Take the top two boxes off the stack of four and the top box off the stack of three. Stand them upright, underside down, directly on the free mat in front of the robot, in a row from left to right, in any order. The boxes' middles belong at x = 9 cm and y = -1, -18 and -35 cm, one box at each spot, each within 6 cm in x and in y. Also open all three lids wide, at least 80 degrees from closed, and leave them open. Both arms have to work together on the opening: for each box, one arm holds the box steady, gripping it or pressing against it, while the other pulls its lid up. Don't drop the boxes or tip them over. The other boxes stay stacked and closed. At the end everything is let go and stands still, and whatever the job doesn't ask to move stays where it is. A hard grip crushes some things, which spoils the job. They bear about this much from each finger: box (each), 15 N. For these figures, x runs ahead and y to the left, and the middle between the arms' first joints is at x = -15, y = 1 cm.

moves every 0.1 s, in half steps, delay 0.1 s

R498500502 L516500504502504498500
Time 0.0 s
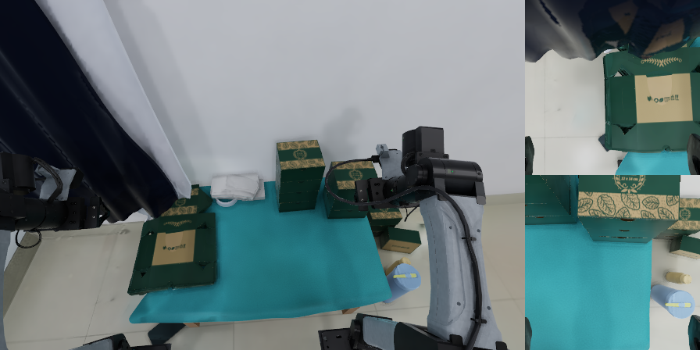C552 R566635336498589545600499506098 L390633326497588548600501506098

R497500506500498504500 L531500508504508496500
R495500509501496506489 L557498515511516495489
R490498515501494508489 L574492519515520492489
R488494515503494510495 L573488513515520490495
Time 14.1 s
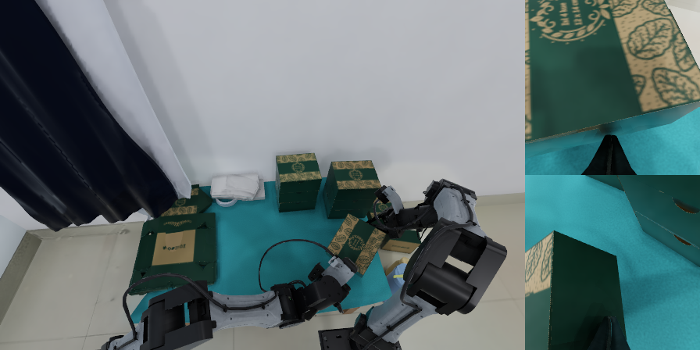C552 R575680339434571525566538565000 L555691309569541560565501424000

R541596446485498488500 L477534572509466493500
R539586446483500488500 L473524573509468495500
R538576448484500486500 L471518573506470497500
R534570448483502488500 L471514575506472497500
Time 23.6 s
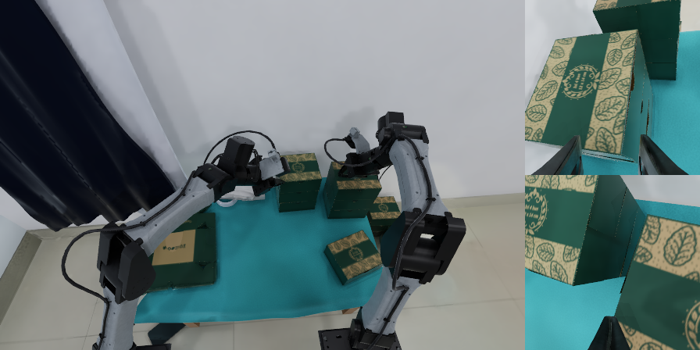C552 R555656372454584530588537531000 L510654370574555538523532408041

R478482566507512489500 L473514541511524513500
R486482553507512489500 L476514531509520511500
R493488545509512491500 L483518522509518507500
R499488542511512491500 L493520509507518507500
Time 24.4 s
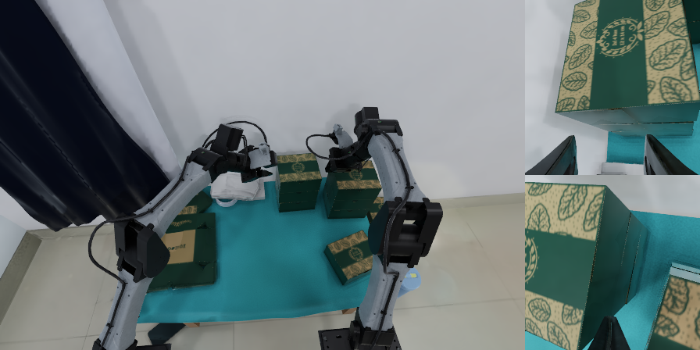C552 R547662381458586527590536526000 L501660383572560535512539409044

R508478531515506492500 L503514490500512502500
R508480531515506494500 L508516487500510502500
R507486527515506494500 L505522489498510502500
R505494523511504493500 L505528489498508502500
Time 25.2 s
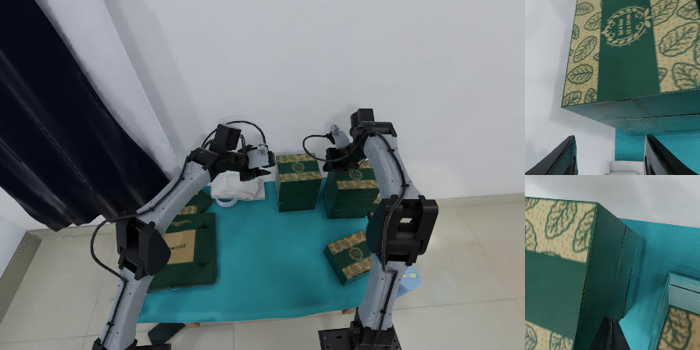C552 R547664383459586530590534526000 L501660385573559536510542410044

R509482513509504495500 L504530482494508503500
R509482513509504495500 L504528482494508501500
R509482513509504495500 L504528482494508501500
R509482513509504495500 L504520484494506501500
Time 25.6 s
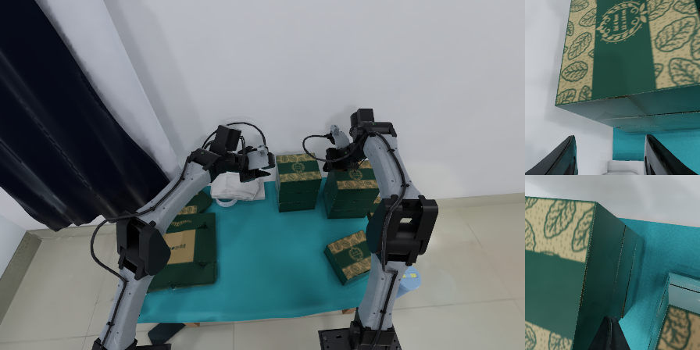C552 R547665384460586530591534525000 L501664384573560533508541409044

R507482511509504495500 L505506491
R505482509506502497500 L503500492
R502484504 L503502494
R500482502 L502502496
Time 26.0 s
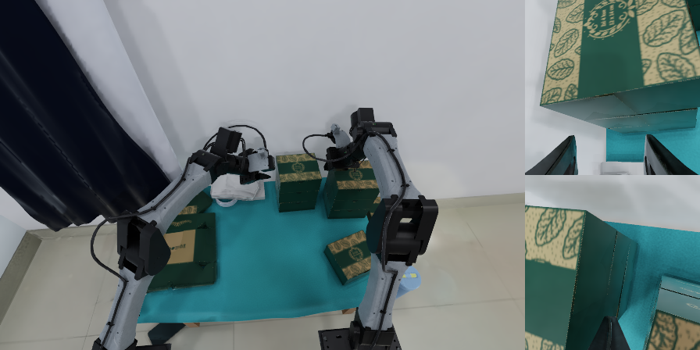C552 R548664385462587532592531525000 L501664383574560532507540409044

R500486502 L500502496
R498486502
R498490500
R498494498
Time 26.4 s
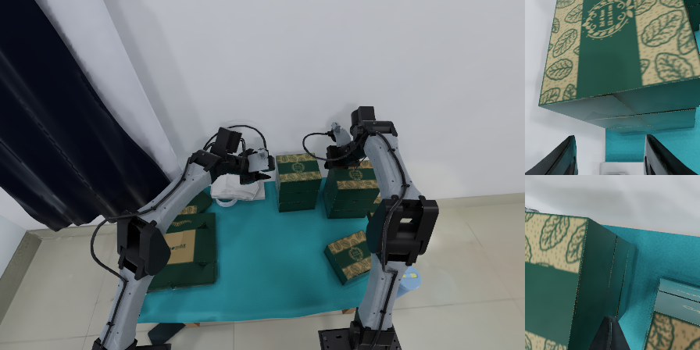C552 R548663385462586534592531525000 L501664383573560532507540408044

R500496498
R500496498
R500496498
R500496498
R500496498
R500496498
R500496498
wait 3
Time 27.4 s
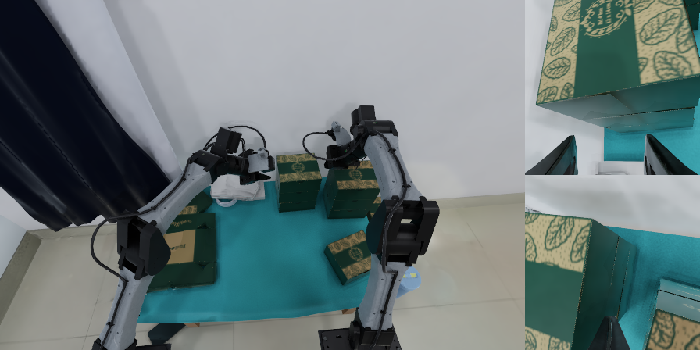C552 R548662385462586534592531525000 L501664383573560531507539408044

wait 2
R494500499 L506496501
R488498501500500502500 L512494503
R480494502 L519490508
R473490503502500502500 L524484515506498499500
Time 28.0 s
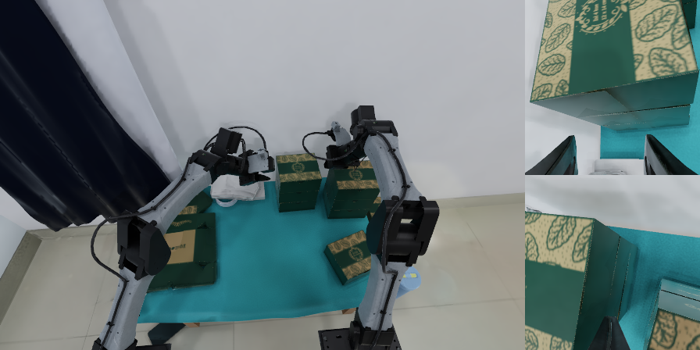C552 R547662385462586534592531525000 L501664382573561530506538408044

R479494504 L523494511504498498500
R490498503 L517504508
R498514504 L509518509
R498530502 L505530511
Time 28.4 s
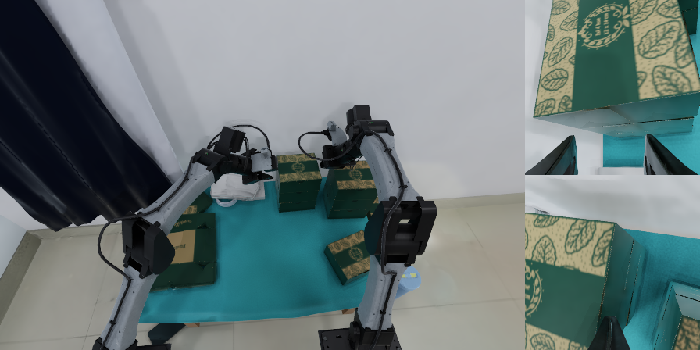C552 R545661386461585536591531527000 L504664383574560531506540408044

R498544496 L505540509
R499548494494502501500 L505530505
R495538493494502501500 L511508507
R493528491494502501500 L515504506
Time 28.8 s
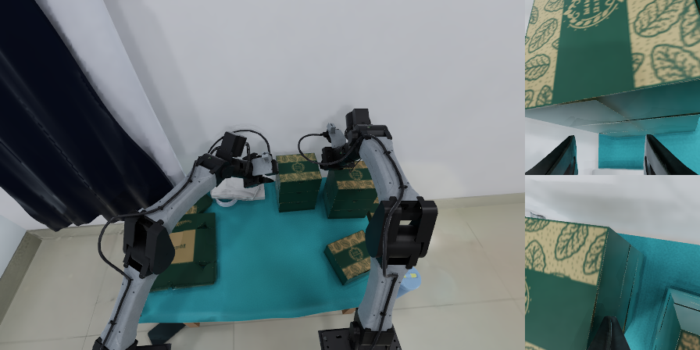C552 R545665386461585536591531527000 L504670383573561530506539408044

R487520492 L523502507
R483516494 L529502509
R483516494 L527500513
R487518494 L521498513
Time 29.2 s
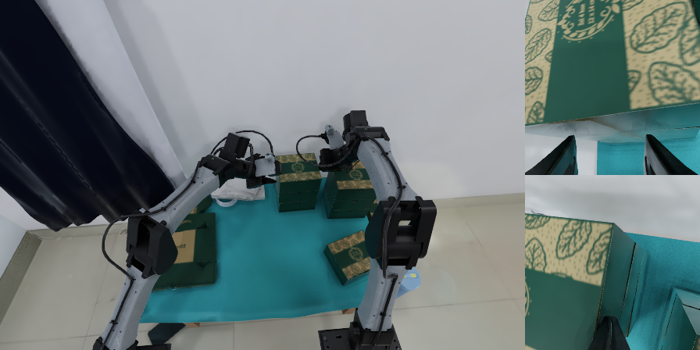C552 R543665386461585536591531526000 L507670383573561530506539408044

R491518495 L515496510
R491516493 L515494508
R489504493 L515480506
R489490493 L515468506
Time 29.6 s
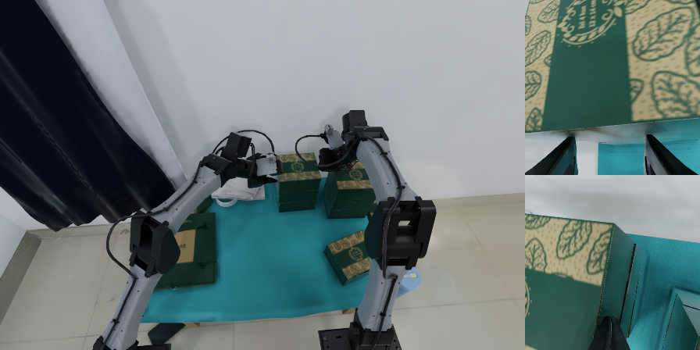C552 R543665386462585536592531525000 L507670384572562530506538408044

R491482495 L515462506504498496500
R490474503 L515458506507498495500
R487488505 L515470506505498495500
R488500503 L516482504
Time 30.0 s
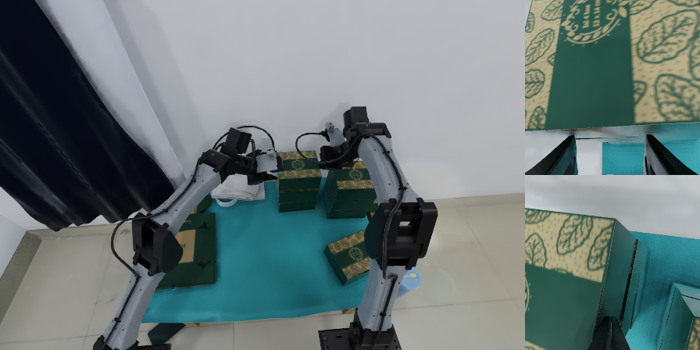C552 R543661385462585536592530525000 L507665384572562531507539408044

R488508503 L516492504
R488508503 L514494504
R488508503 L514492504
R488508503 L514490504
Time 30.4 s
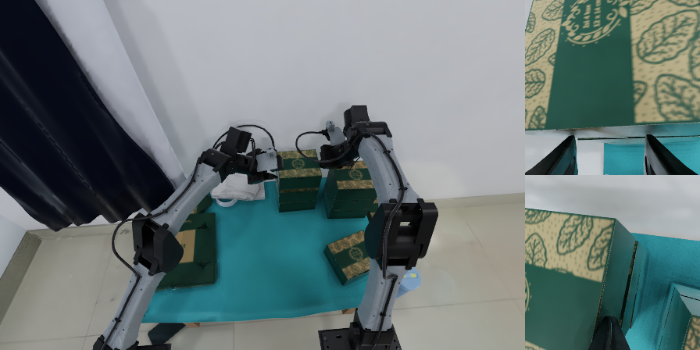C552 R543661385462585537592530525000 L507666384572562531507539408044

R488510501 L514490502
R488512501 L512490499
R486512500 L511490495
R486512500498496504500 L511490495
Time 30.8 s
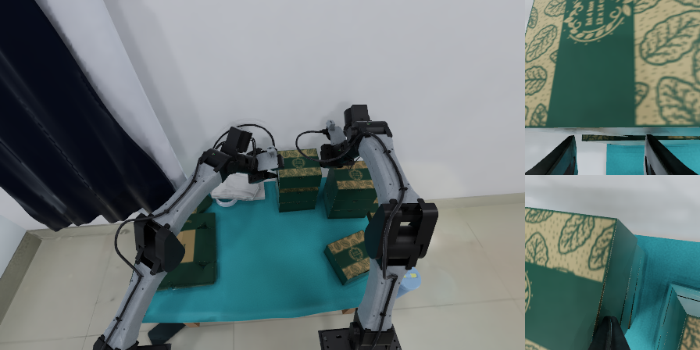C552 R544660385463585537592529524000 L507666385572561533508539408044

R486512498498496504500 L509492493
R486512498498496504500 L509492493
R486512498496496504500 L509492493
R488512499496496504500 L509492493
R488508499 L509492493
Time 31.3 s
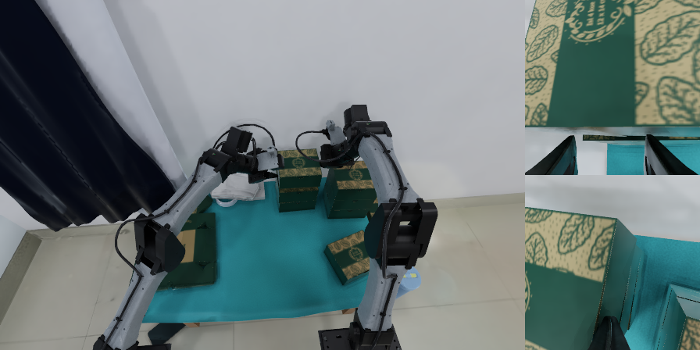C552 R544662386464586536593529524000 L507666385571561533509539409044

R486500496 L509492493
R487494494502496504500 L509492493
R487494494502496504500 L509492493
R487494494 L509492493
R487494494 L507492493
R489494495 L507492493
R489494495 L507492493
R487494494 L507494493
R489494495 L507494493
R488490484 L508488483
R487484474 L507482473
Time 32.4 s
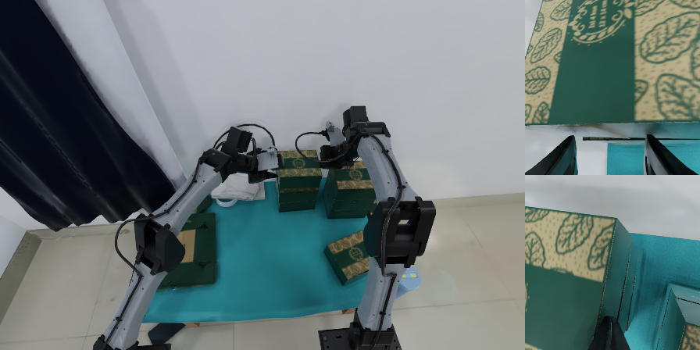C552 R544663386464586536593529523000 L507666386572561534509540409044

R484476444500496504500 L507472442
R485460420502496504500 L501444420
R485456422504496504500 L501434422504502496500
R485460420505496505500 L499434419506500497500
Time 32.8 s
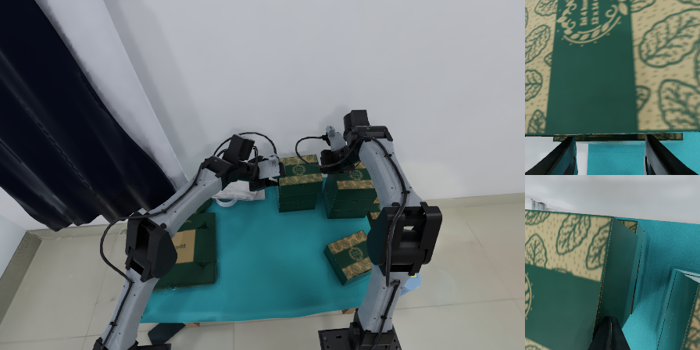C552 R544660378464586535593529524000 L508667377571563532508537408044

R486476414504496504500 L498448413506500497500
R485484406499496506500 L499458405504500496500
R483490405502496504500 L497464405506500497500
R483496405502496504500 L497468405507502495500
